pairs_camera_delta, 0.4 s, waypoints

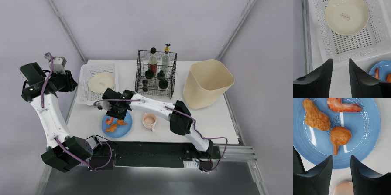R -163 113 789, -44 41 79, 12 -85 51, 28. L -387 -75 687, 9 -42 90, 99 8 -6, 26. Camera 837, -1 -51 -86

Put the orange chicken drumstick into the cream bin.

R: position x=-12 y=+21 z=+40 rotation rx=+0.7 ry=+2.5 rz=+5.5 grip=+43 | L: position x=+0 y=+0 z=+0 rotation rx=+0.1 ry=+0.0 rz=+0.1
